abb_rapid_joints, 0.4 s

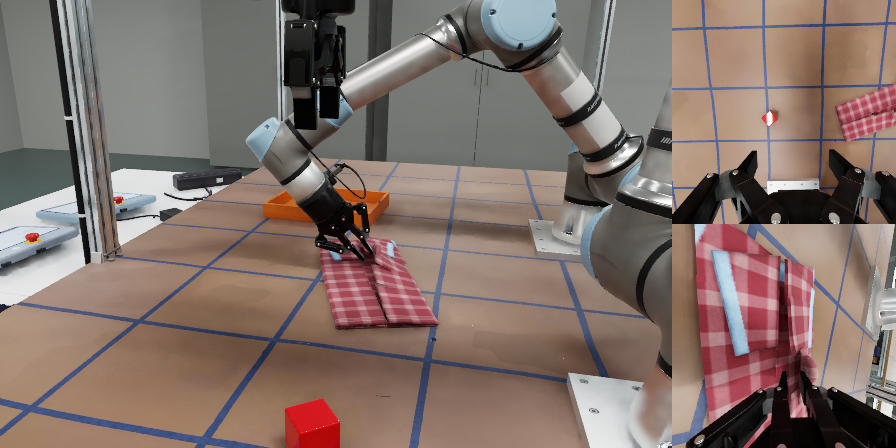R joints 109 -48 75 -78 -91 -269, 471 -71 44, -60 -22 -77, -73 -25 64, 18. L joints -70 -79 -97 -93 90 20, 438 392 359, 0 0 -100, 1 -100 0, 88. Camera 276 967 441, 23 -92 -31, -97 -24 1
T_ROB_R: MoveAbsJ [109.4,-47.8,74.8,-78.4,-91.1,-269.3], vmax, fine, tool0;
T_ROB_R: g_MoveTo 17.6;
T_ROB_L: MoveAbsJ [-69.7,-79.3,-96.8,-93.4,89.8,20.1], vmax, fine, tool0;
T_ROB_L: g_MoveTo 88.4;

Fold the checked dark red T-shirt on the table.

T_ROB_R: MoveAbsJ [109.4,-47.6,74.4,-78.2,-91.1,-269.3], vmax, fine, tool0;
T_ROB_R: g_MoveTo 29.1;
